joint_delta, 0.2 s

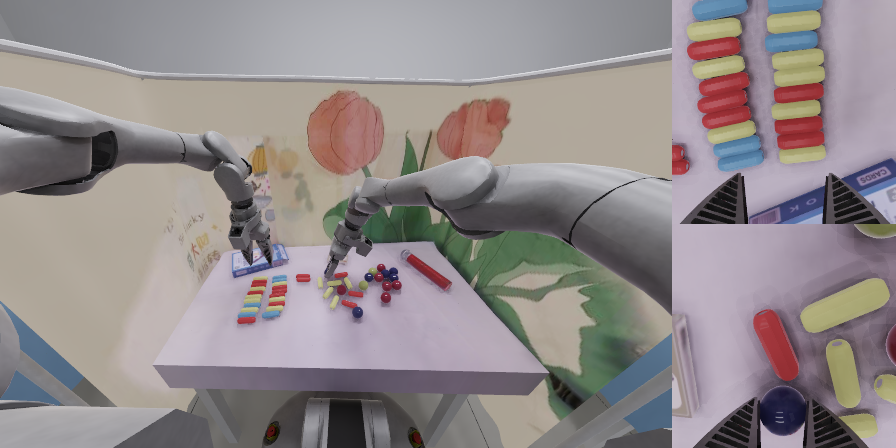R joints 23 3 -134 -40 -105 22 -47, 498 68 27, 12 34 -93, -99 10 -9, 34. L joints -38 43 125 -66 30 -61 -38, 453 306 104, 15 1 -99, -2 100 0, 60. Base. Camera -122 25 579, 88 2 -48, 3 -100 1

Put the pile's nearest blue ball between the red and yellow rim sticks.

R502492500487500497505515 B500500500
